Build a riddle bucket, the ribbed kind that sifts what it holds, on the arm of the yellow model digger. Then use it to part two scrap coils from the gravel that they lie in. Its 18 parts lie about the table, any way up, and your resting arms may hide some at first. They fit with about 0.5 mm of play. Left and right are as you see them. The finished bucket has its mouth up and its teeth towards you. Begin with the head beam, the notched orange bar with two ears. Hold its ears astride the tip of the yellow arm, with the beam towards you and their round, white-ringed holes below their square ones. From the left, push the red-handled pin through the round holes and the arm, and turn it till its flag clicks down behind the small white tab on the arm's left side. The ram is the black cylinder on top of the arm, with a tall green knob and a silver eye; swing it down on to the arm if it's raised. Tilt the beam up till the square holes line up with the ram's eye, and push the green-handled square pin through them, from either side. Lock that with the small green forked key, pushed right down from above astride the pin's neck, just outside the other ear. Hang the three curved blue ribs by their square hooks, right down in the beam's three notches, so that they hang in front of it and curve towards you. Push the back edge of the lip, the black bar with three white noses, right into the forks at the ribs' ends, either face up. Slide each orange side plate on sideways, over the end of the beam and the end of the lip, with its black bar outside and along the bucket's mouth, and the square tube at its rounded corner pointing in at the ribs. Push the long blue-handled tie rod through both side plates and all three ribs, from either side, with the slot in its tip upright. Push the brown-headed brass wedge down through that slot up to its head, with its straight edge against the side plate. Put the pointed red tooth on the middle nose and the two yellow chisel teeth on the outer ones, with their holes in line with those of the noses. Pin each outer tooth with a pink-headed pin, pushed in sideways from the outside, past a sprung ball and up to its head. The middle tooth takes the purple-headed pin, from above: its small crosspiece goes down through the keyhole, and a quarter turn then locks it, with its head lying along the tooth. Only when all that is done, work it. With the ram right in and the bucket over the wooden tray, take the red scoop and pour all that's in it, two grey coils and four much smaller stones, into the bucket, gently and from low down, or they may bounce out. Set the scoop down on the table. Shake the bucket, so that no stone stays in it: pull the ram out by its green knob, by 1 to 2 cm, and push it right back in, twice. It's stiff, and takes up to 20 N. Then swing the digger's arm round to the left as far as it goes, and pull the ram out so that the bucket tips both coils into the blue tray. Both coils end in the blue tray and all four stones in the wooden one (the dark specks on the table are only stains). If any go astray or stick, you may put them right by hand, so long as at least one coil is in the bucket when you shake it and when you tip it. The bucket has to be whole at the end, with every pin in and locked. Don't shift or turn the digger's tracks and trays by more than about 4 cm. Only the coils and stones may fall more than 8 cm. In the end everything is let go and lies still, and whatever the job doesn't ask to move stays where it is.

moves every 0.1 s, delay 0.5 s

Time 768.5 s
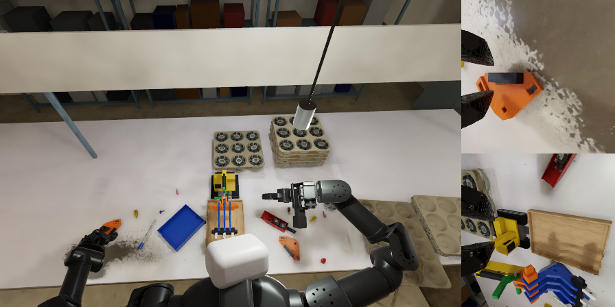C550 R541736378450578537413455477030e628692299 L336808366495581559416465541036e376719259

L501502500
L501501500500499500469
L501501500500499500469
L501501500500500500478
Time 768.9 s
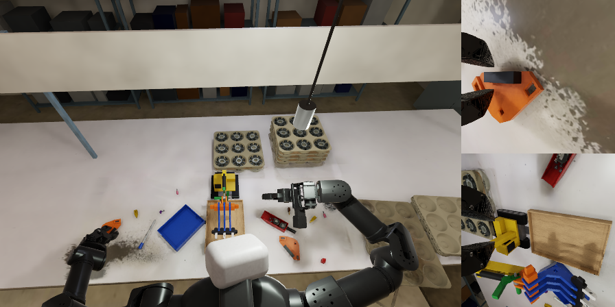C550 R541736378450578537413455477030e628692299 L335810368495581559416465542032e377721261

L501501499500500500486
L501501499500500500485
L501501499500500499485
L501495500
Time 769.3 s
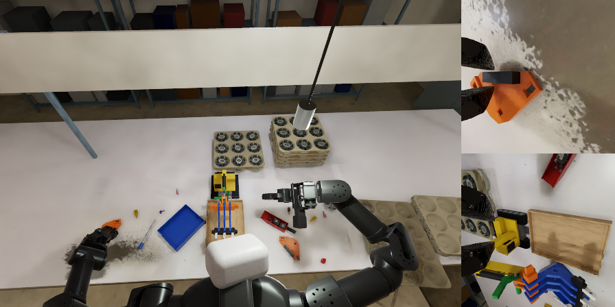C550 R541736378450578537413455477030e628692299 L335811368495581559416465541020e377722261

L500489500
L499486500
L499485500
L500485500
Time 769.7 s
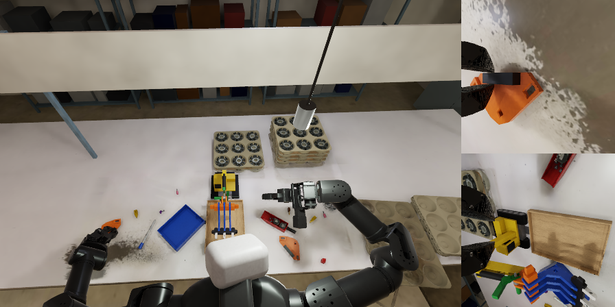C550 R541736378450578537413455477030e628692299 L336811368495581559416465541016e377722261

L500483501
L500489501
L499496500
hold
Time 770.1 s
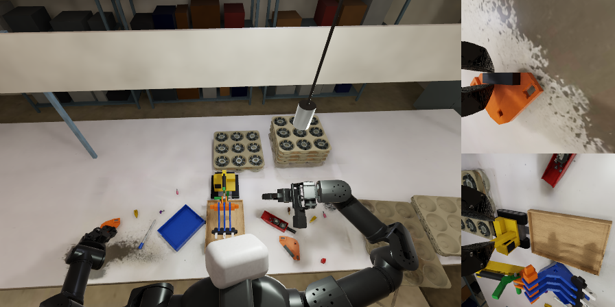C550 R541736378450578537413455477030e628692299 L336807368495581558416465541016e376719260

hold
hold
L505499502500500499490e500500500
L519498507501500494490e500501500
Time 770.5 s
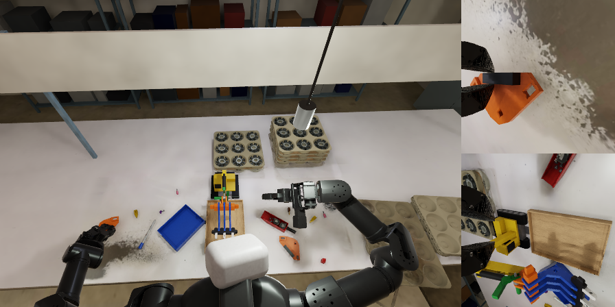C550 R541736378450578537413455477030e628692299 L336802368495581559416465541016e375716259

L541495514504500488490e501502500
L561492519505501482490e501504499
L577487520505502477490e502506499
L589479521506503473490e503507499
L599470520506504470490e503507499
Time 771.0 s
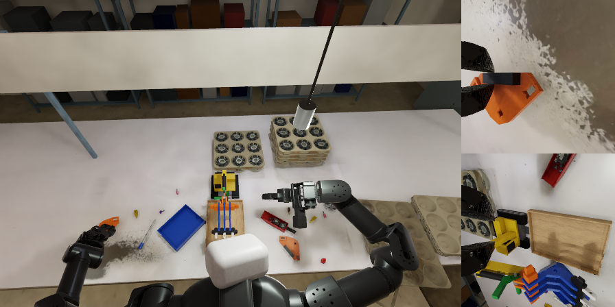C550 R541736378450578537413455477030e628692299 L337802368497581559415467541016e375716259

L603461515505505469490e503507499
L605452509504507468490e503508499
L601446502503508468490e503508499
L594441496502508470490e503507500
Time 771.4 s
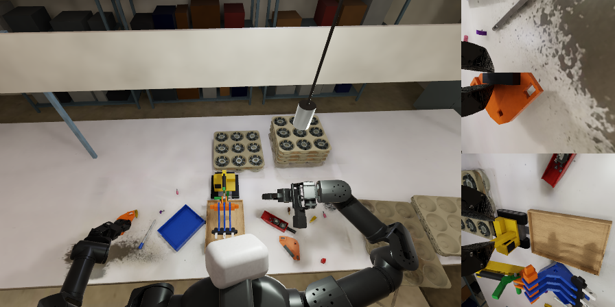C550 R541736378450578537413455477030e628692299 L363798376519574564409489540016e375718259

L583441490501509472490e503507499
L571444487501509476490e503506500
L556452486501508480490e502505500
L541463487500506485490e502504500
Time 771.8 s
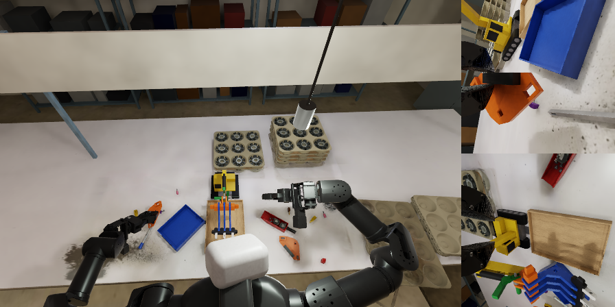C550 R541736378450578537413455477030e628692299 L404782382553553566416527547016e376720259

L524477491500504491490e501503500
L510490497500502497490e501502500
L503496500
L501498500
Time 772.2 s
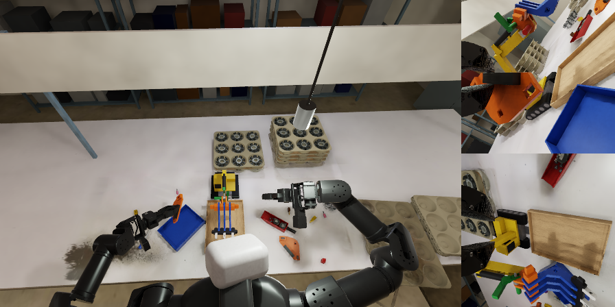C550 R541736378450578537413455477030e628692299 L435759378576527559437554556016e377723259

hold
hold
hold
hold
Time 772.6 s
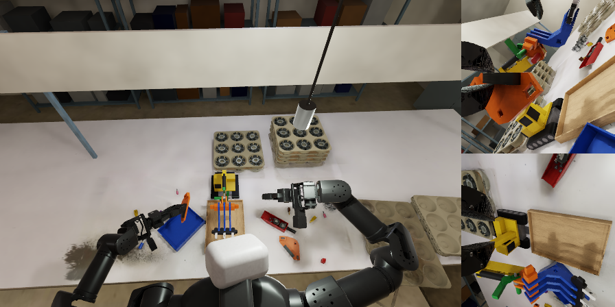C550 R541736378450578537413455477030e628692299 L444752376581518556446560559016e378724258

L507502495497500495490e504507498
L524508485489500482490e512522494
L543510473480501468490e522538490
L555507466476504461490e531545488
L552496469479505463490e532541490
L536493480486504475490e524528494
L515496492495502489490e511512498
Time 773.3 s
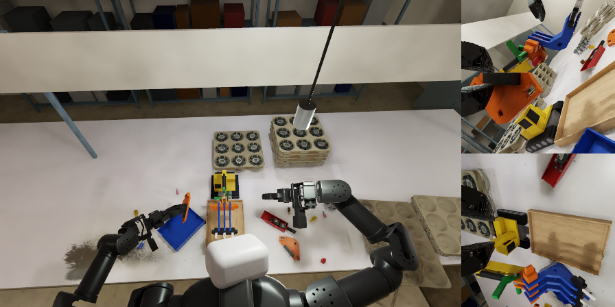C550 R541736378450578537413455477030e628692299 L446751375582515555450566557016e379726258

L503499499
hold
hold
hold
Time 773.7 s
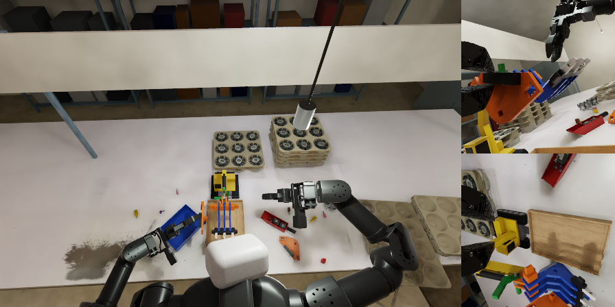C550 R541736378450578537413455477030e628692299 L465752363585488550493593535016e389740254

L503500501
L505500501
L505500500
L505500500
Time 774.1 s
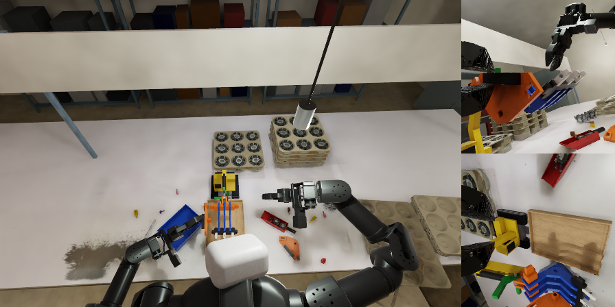C550 R541736378450578537413455477030e628692299 L468751362585484550499594533016e391743253

L505500500
L505499500
L505499499
L504499500
L504500499
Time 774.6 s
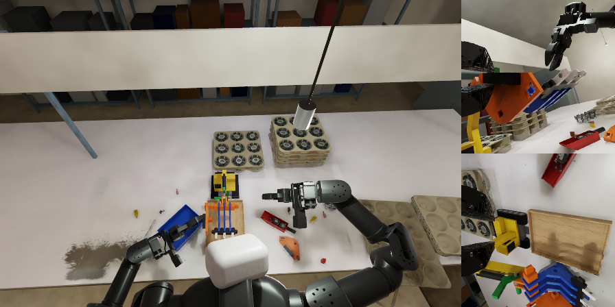C550 R541736378450578537413455477030e628692299 L469751362585484550499594533016e392744254

L504500500
L505500500
L505500500
L505499500
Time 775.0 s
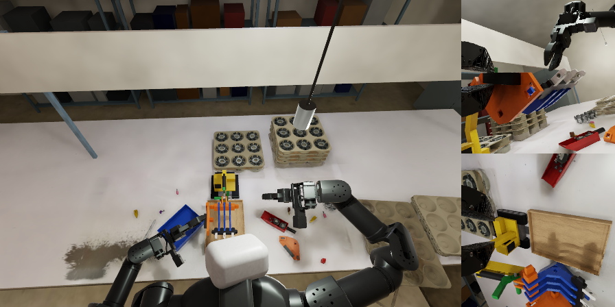C550 R541736378450578537413455477030e628692299 L471751362585484550499594533016e392744254

L505499500
L503499500
hold
hold
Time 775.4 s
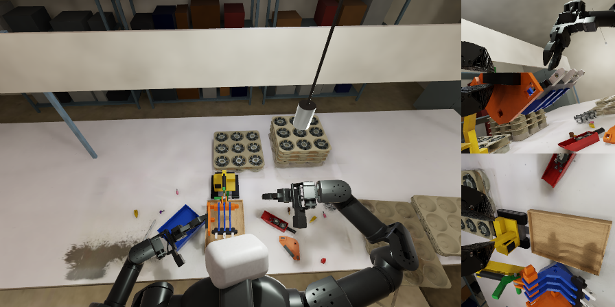C550 R541736378450578537413455477030e628692299 L472751362585484550499594533016e393745254

hold
hold
hold
hold
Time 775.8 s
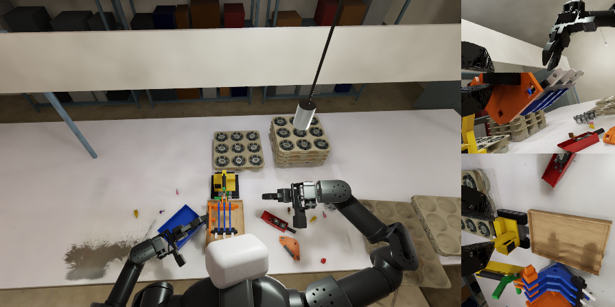C550 R541736378450578537413455477030e628692299 L473751362585484550499594533016e393745254

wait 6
L503500499
L505499499
L506499499499501500490
L506499499
L505499499
L505499499
L505499499
L505499499
L505499499
L505499499
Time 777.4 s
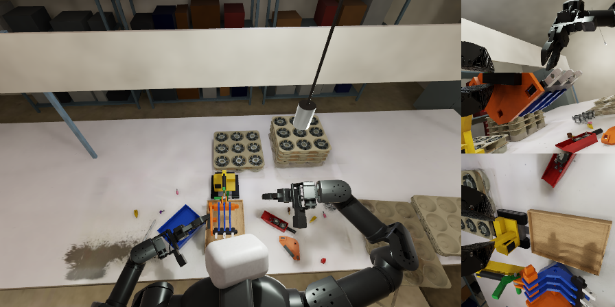C550 R541736378450578537413455477030e628692299 L474751362585484550499595532016e394745254

L503500500
L502500500
hold
hold
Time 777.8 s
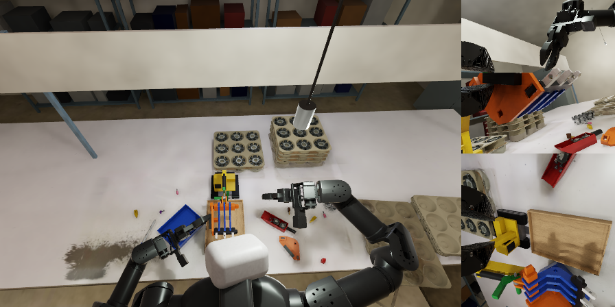C550 R541736378450578537413455477030e628692299 L476751362585484550499595532016e394746254

hold
L501500499500500500514
L501500499500500500508
L501500499500500500507
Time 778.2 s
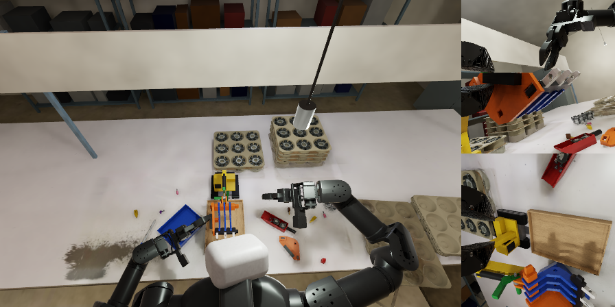C550 R541736378450578537413455477030e628692299 L477751362585484549499595532016e395746254

hold
hold
hold
hold
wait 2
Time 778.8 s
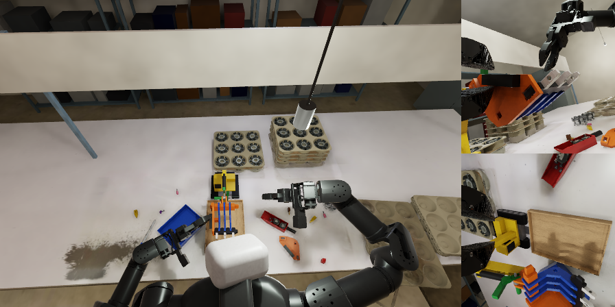C550 R541736378450578537413455477030e628692299 L477751362585484549499595532023e395746254

L498500500
L497500499
L497500499500500500513
L498500500500500500513
L499499500501500500510
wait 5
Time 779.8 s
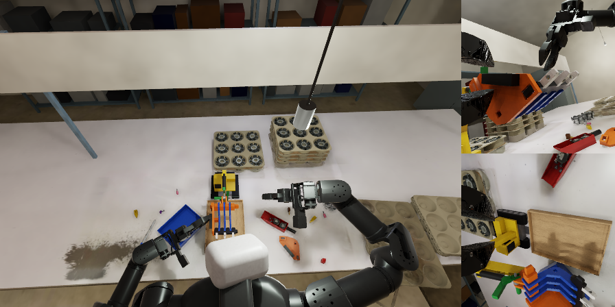C550 R541736378450578537413455477030e628692299 L477751362585484549499595532034e395746254

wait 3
L493502497e496496497
L480504491e491490490
L476506489499500501500e490489488
L486505494e495494493
L496502498
hold
hold
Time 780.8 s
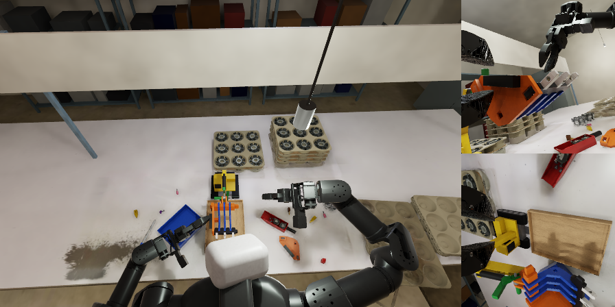C550 R541736378450578537413455477030e628692299 L475750360585483549500594533036e394745253

hold
R501504498500500499500e500501499
R503515495500499496500e500504499
R507530490499497492500e500508500
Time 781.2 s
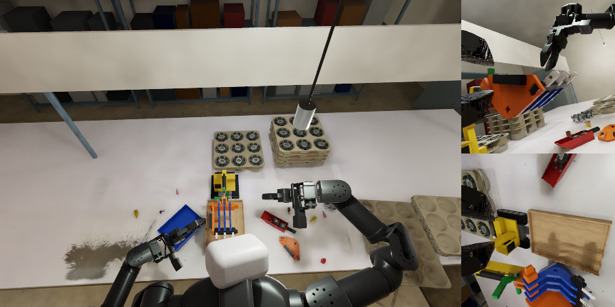C550 R541736378450578537413455477030e628692299 L470752358585484549499595532036e392743250

R511543484498496489500e499512500
R513553479498495486500e499516499
R516560474498494484500e499519498
R518563470498492483500e499522496
R521564467498492482500e499523494
R522561466499492481500e499524491
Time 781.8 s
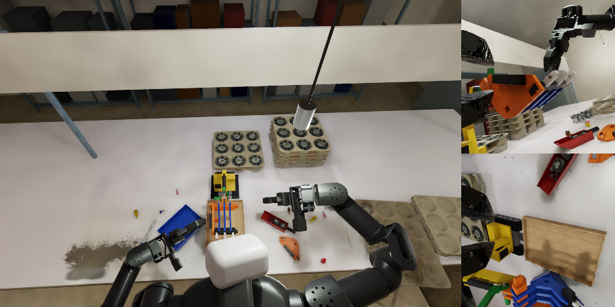C550 R543744376455582536411462475030e628694299 L470752358586484549499595532036e392743250

R523556464500491482500e499524488
R522550464501491483500e500524485
R522544466502492484500e500522483
R520537467502492485500e500520482
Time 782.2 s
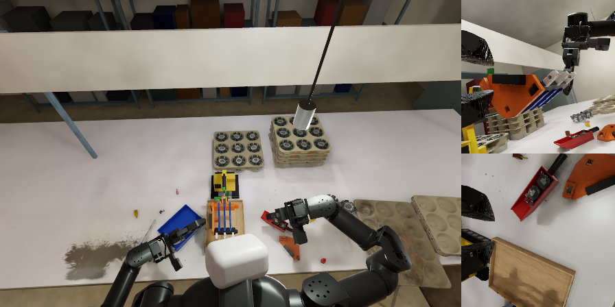C550 R551768367474591532407485467030e628702297 L470752358586484549499595532036e392743250

R519530470502492486500e500518482
R516523474503493489500e500515482
R513517478503495491500e500511483
R511513481502496492500e500509486
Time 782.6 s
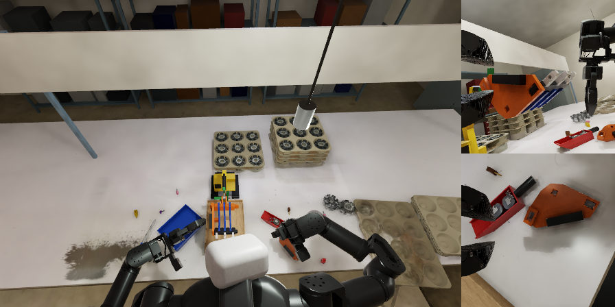C550 R562789355495594534411510457030e628711293 L470752358586484549499595532036e392743250

R508509486501497494500e500507490
R504504492501498497500e500504493
R502501497e500501497
hold
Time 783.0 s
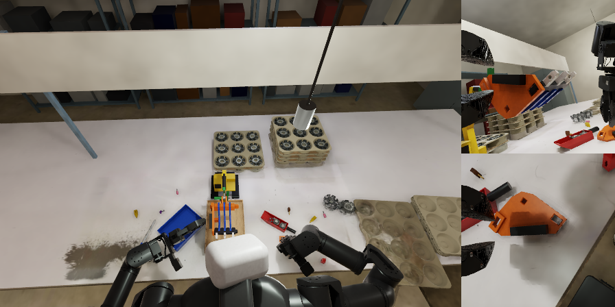C550 R570800345509592539419529449030e628718286 L470752358586484549499595532036e392743250

hold
hold
hold
R502505502
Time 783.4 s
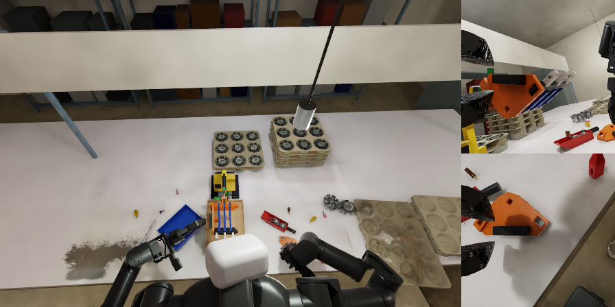C550 R573803341514590541423536447030e628720282 L470752358586484549499595532036e392743250

R503511505
R503511504
R502511502
R501511503
R501510502
R500507501
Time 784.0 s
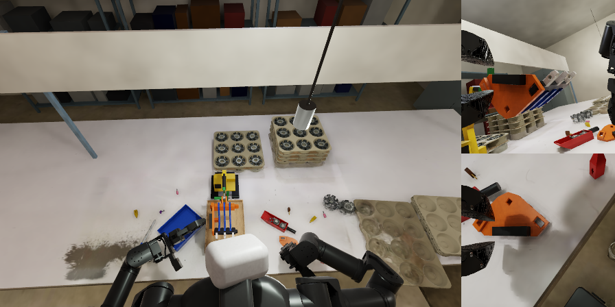C550 R574804341513590542424536447030e628720282 L470752358586484549499595532036e392743250

R501506501
R500504500
R500502499
R499501498499500500470
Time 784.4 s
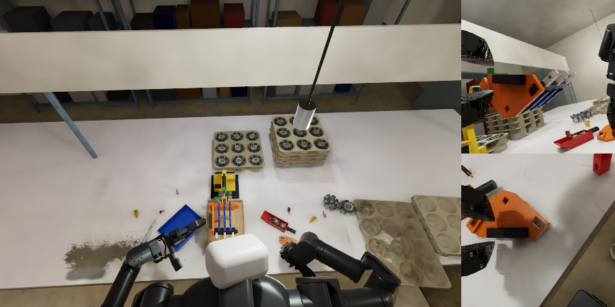C550 R574808343514590542423536447030e627722282 L470752358586484549499595532036e392743250

R499501498499500500470
R500501500500500499479
R500501500500500499485
R500501499500500500485
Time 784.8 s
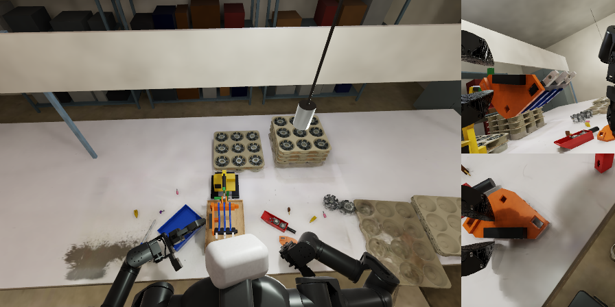C550 R575809344514590542423536447030e627723282 L470752358586484549499595532036e392743250

R500501499500500500485
R500495499
R500489499
R500485502
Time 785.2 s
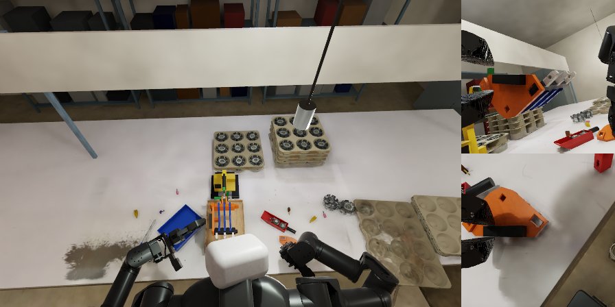C550 R575810344514590541424536447016e626723282 L470752358586484549499595532036e392743250

R501484503
R501484502
R501484502
R500489503
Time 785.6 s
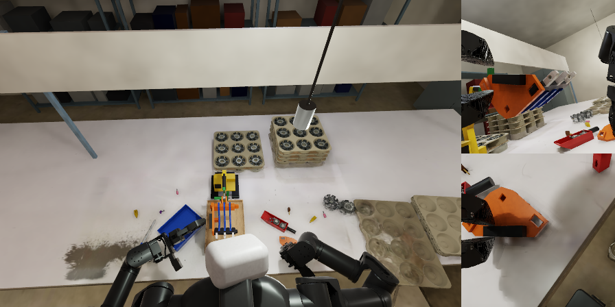C550 R574809343514590541424536446016e626723282 L470752358586484549499595532036e392743250

R500495503
R501499502
hold
hold
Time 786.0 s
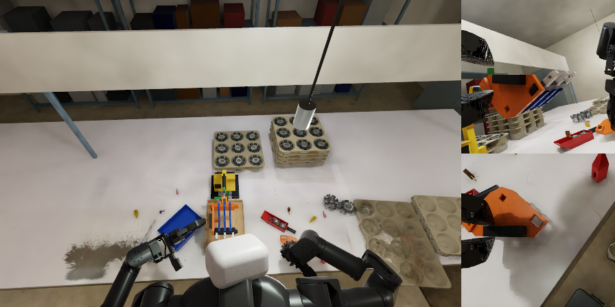C550 R575803343514590541424536446016e627721283 L470752358586484549499595532036e392743250

hold
hold
R499500501500501501490e500500501
R494500504499501504490e499502501
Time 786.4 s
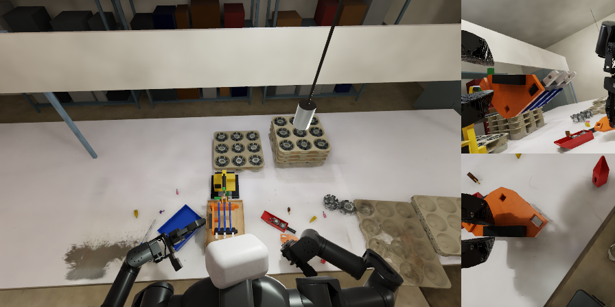C550 R575801343514590541424536447016e628720283 L470752358586484549499595532036e392743250

R488501508498502507490e497505502
R482500513498503511490e496507503
R476499517497503515490e495509503
R472495522497504517490e494511504
R468491524497504520490e493512504
R464484527498504523490e493512504
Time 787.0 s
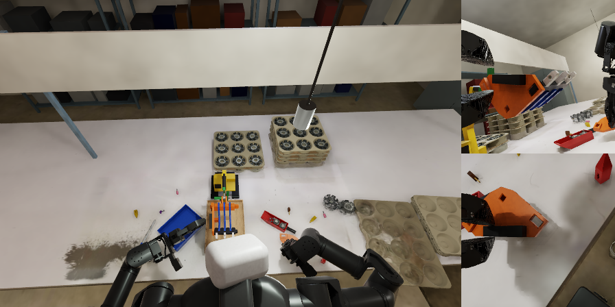C550 R573801344511591540422533447016e627720284 L470752358586484549499595532036e392743250

R464478530498505525490e492513503
R463472531498504527490e491514504
R465464531498504529490e490514504
R469457531499504529490e490514503
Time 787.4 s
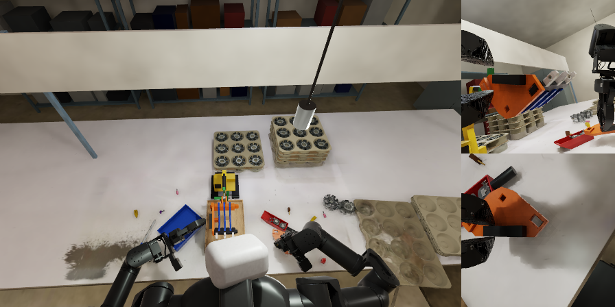C550 R562801350492593535415512449016e625724285 L470752358586484549499595532036e392743250

R473451530500503529490e490514503
R478447528501502529490e490513502
R485445527502503528490e491512501
R492446524503503526490e491511500
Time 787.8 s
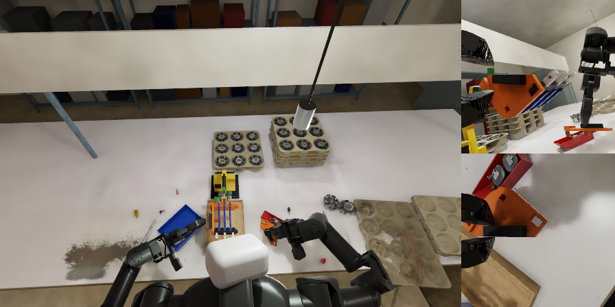C550 R546791361460586531415477453016e622729286 L470752358586484549499595532036e392743250

R496449519503502524490e492510500
R501455515503501521490e493508500
R503463512503501517490e494507500
R504473509502501512490e495506500
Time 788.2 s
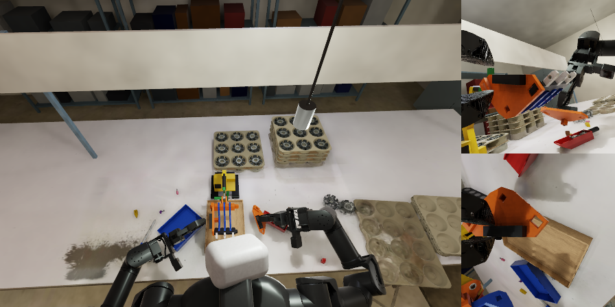C550 R535772372429563532430443456016e618734287 L470752358586484549499595532036e392743250

R502484505501501507490e497504500
R501492502501500503490e499502500
R499496500
hold
